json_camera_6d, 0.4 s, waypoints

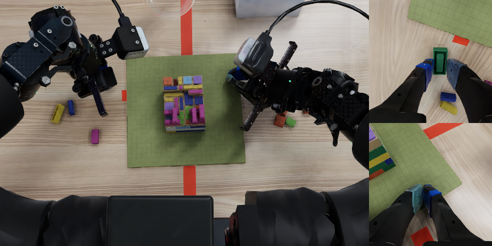R 78 -78 896, -67 -20 72, 51 -82 24, 0. L -131 -70 884, 18 22 96, 35 90 -27, 16. Camera 849, -1 -29 -96
{"right": {"position": [0.078, -0.078, 0.896], "rotation": [-0.543, -0.529, -0.652, 0.510, -0.825, 0.244], "gripper": 0.000}, "left": {"position": [-0.131, -0.070, 0.884], "rotation": [0.920, -0.381, -0.089, 0.346, 0.899, -0.269], "gripper": 0.016}}

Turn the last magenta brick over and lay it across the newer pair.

{"right": {"position": [0.077, -0.079, 0.895], "rotation": [-0.537, -0.527, -0.659, 0.513, -0.824, 0.242], "gripper": 0.000}, "left": {"position": [-0.162, -0.060, 0.881], "rotation": [0.800, -0.599, -0.019, 0.579, 0.781, -0.235], "gripper": 0.000}}
